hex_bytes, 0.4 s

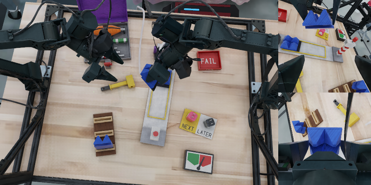R 45 757 271, -55 77 -32, 32 55 77, 64. L -71 744 280, 77 49 -40, -20 -42 -89, 79. Camera 964, 0 97 26, 100 0 0

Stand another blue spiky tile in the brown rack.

800800800800800800566A2D69D97A5AE84A757000
